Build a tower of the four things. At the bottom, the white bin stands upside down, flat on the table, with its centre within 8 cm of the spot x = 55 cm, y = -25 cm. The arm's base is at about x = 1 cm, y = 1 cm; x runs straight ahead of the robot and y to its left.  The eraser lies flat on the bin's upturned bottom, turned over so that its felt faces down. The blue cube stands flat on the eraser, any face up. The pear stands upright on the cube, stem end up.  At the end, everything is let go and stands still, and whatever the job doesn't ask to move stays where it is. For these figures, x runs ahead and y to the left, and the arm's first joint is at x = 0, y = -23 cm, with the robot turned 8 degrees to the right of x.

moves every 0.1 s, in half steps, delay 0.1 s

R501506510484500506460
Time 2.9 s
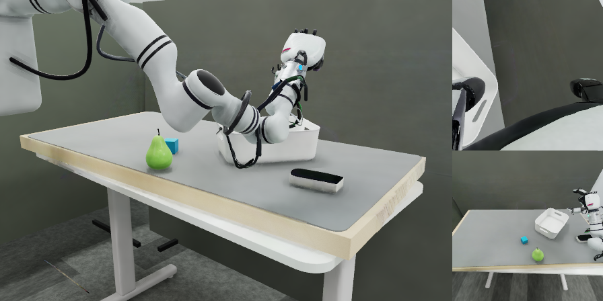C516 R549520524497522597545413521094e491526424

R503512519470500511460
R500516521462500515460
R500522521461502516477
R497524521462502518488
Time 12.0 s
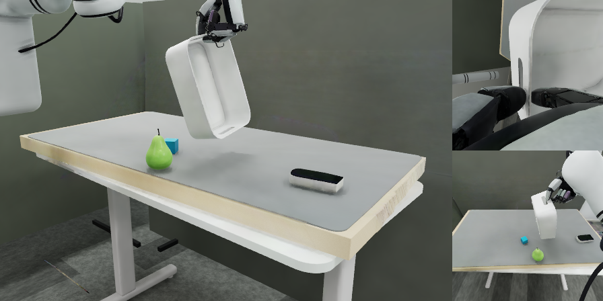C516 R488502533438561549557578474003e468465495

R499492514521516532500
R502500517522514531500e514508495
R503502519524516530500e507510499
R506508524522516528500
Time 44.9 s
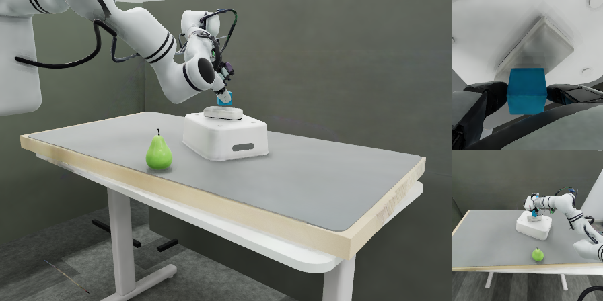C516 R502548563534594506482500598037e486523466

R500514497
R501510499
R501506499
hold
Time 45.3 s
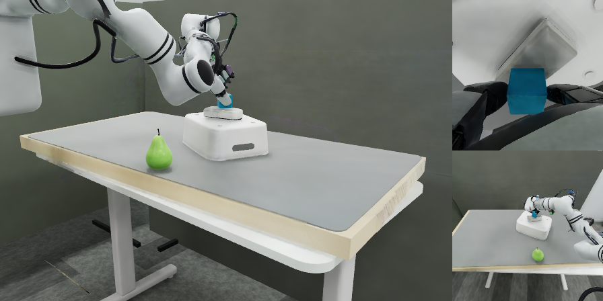C516 R503550563534594506482500598037e485524465

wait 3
R500502500501498501529
R500500500501498501529
R501500499500500500526
R500500500500500500515
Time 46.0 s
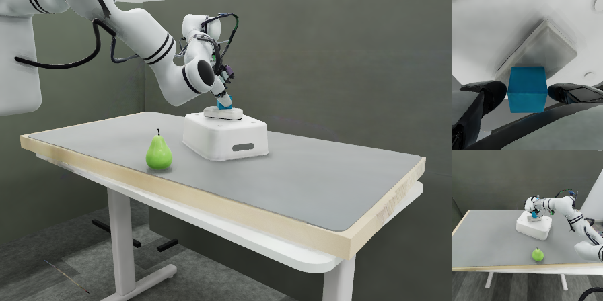C516 R503550563533594507481500598049e486524465

R500500500500500500509
R497500500500500500507
R497500500500500500505
R499500501500500500505
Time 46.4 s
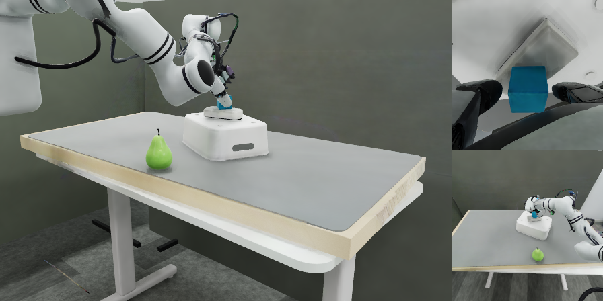C516 R503550563533594506482500598057e486524465

hold
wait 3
R486462494498498507533
R472424490498498513533
R463436477500498521525
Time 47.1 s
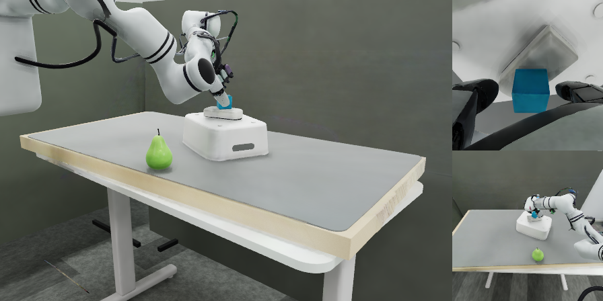C516 R499544561528596505481501598077e487523466

R457476458496498528514
R467504457493498522509
R471510456495496521506
R466520447494496527505
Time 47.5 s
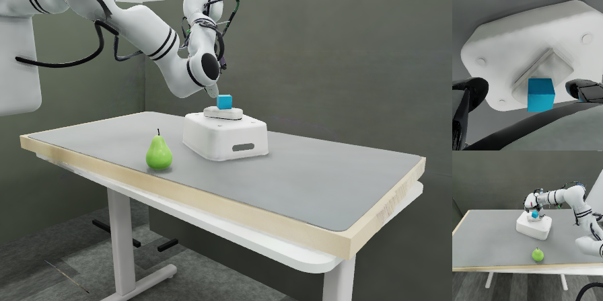C516 R492541555513599503480500598086e489521466

R468524443493496525500
R472526442493496525500e514512450
R474526438494498527500e516512443
R478526439493498525500
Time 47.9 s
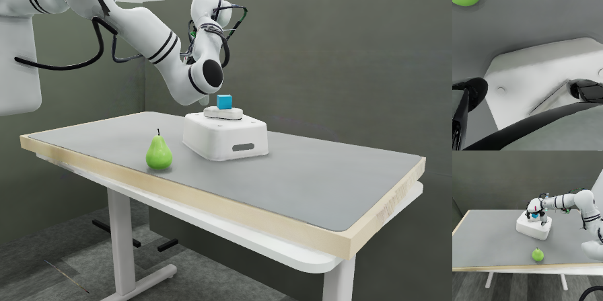C516 R486546544494600499477500597087e490524458

R478526439493496525500
R478528436493496525500
R480528432493498525500
R477530432491496526500
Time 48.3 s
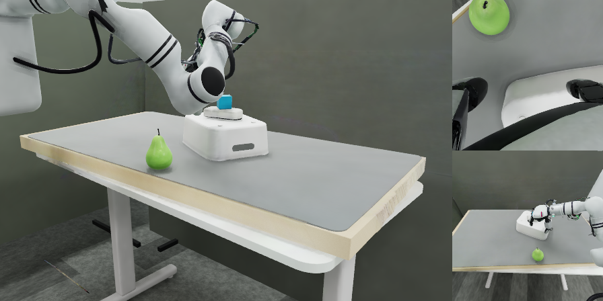C516 R481551530474596494475500597087e491527446

R477528438493496525500
R479526446493498522500
R484520458493498517500
R486518469495498515500e499500472
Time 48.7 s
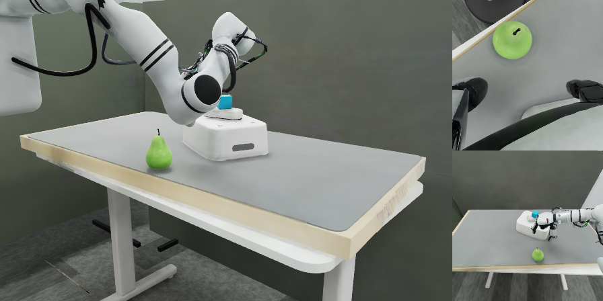C516 R476556520461591489473500596087e489529438

R487516477496498514500e498500477
R490516482497500511500
R491512487497500511500
R492510488498500510500
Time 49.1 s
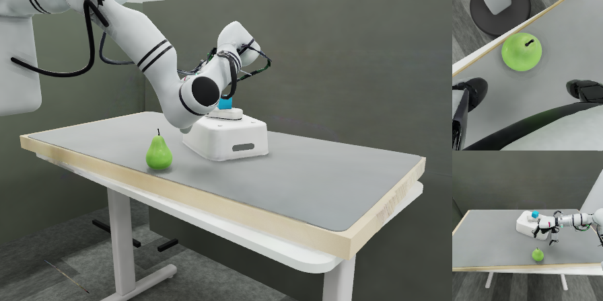C516 R474559516454588486472500596087e489530435

R492508488498500507500
R491508490498500507500
R491508490497498508500
R495506491498498507500
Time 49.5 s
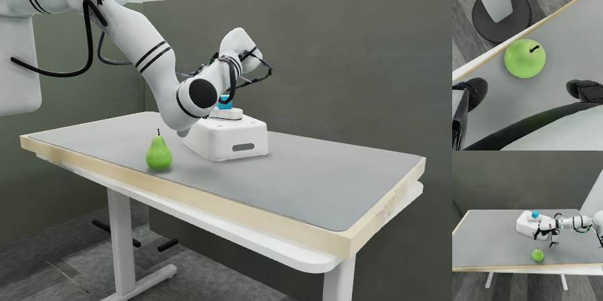C516 R473561514450585485472500596087e488531433

R496502496
hold
hold
hold
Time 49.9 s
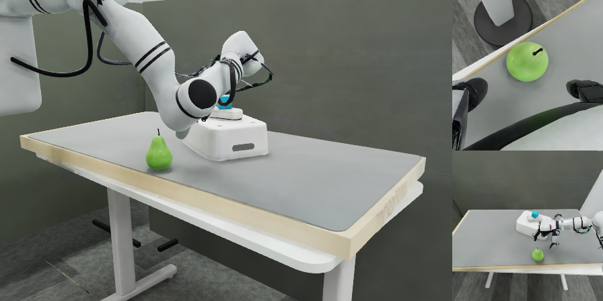C516 R472561513448584484471500596087e487531433

hold
R485524495
R471548491
R464558487
R478536493
R482528495
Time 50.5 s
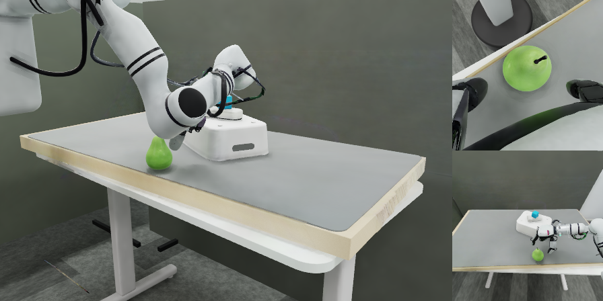C516 R467569512448584484471500596087e482534430

R483528496
R481530493
R485524495
R489518497
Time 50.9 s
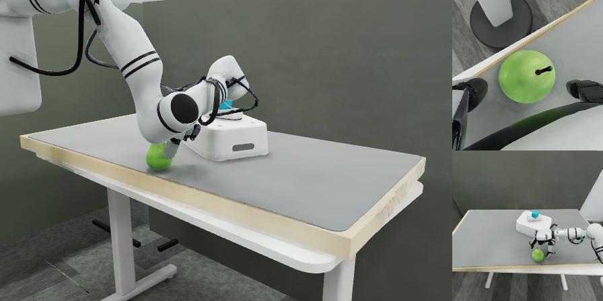C516 R464575511448584484471500596087e479536428

R492516497
R492514497
R492514497
R493516498
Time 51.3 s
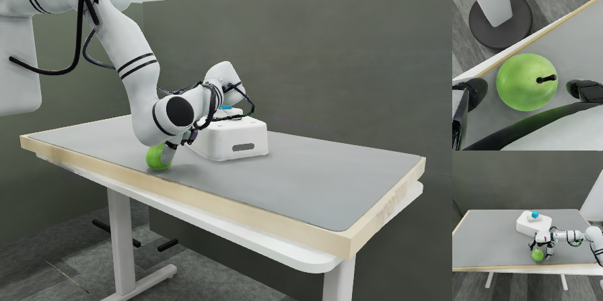C516 R462577510448584484471500596087e477537428

R493514498
R496508498
R499504499
hold
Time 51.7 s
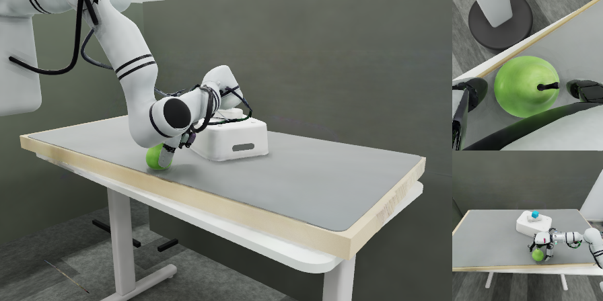C516 R461579510448584484471500596087e476538427

hold
R500502500500500500460
R500502500500500500460
R500502500500500500460
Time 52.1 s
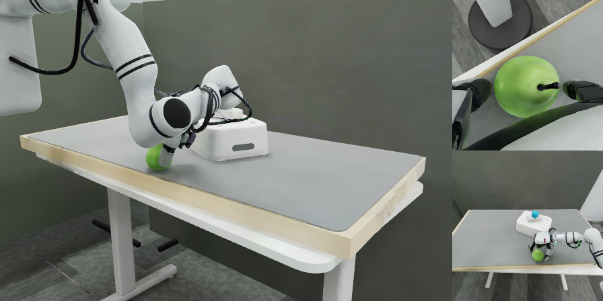C516 R461579510448584484471500596068e476538427

R501502499500500500460
R501502499500500500460
R501502499500500500460
R511462512504502496490
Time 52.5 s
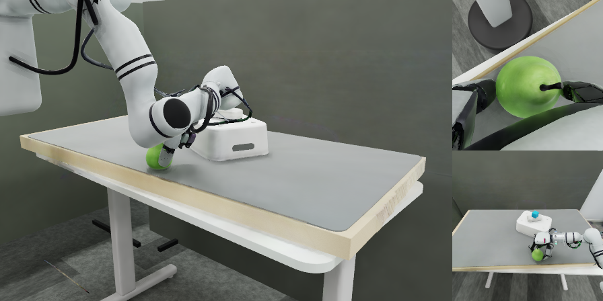C516 R461579510447584485471499596068e476538427

R520422525510504493490
R537406550513506491490
R546414561509508492490
R554422570506512495490
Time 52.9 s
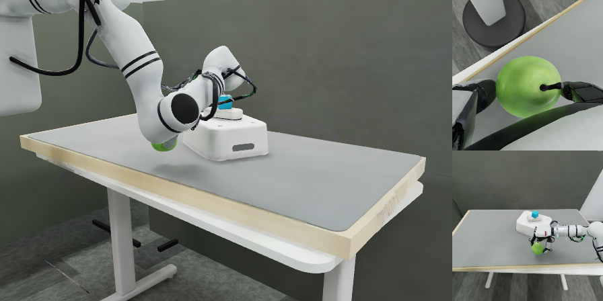C516 R465566516449585490475496597068e480535431

R557426573504512496490
R558430571500514497490
R558430571497518500490e547452562
R560428573496520501490e545448562
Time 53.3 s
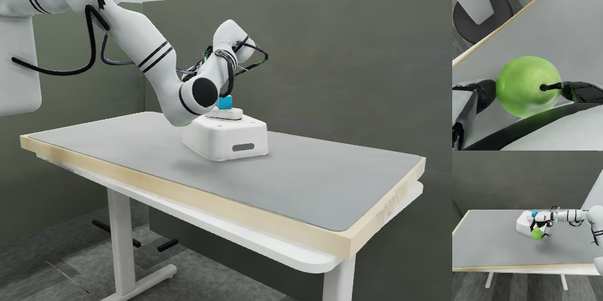C516 R476553530448586495485497599068e489529443

R563428570496520501490
R564428572497520503490
R563432570497520503490
R554444564500516503490
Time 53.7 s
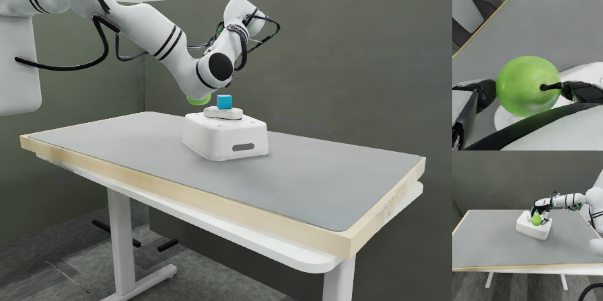C516 R488540543446584499499501600068e495519456

R546454555500512503490
R537464545500510503490
R525472531501506501490
R521484527503506500490
